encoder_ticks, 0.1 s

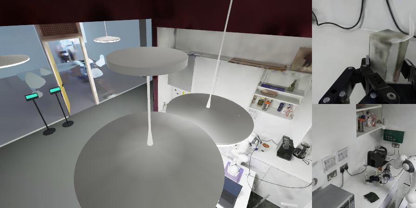R joints -14 1 -1 -143 129 130 29, 600 -44 69, 89 38 -26, 39 -92 -1, 55. Camera -2002 22 2045, 65 54 -53, 64 -77 0
1885,2064,2041,416,3513,3531,2375,55

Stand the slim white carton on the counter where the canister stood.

1881,2101,2035,442,3533,3491,2344,15
